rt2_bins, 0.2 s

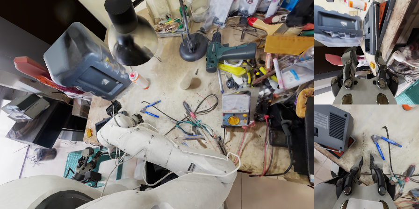R 299 -98 84, 34 14 -93, 38 -92 0, 19. L 220 166 104, 78 -54 -30, -36 -1 -93, 49. Camera 92 -425 723, 34 29 -90, -26 -89 -38

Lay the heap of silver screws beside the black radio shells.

1 128 128 128 128 128 128 216 128 128 128 128 128 128 150
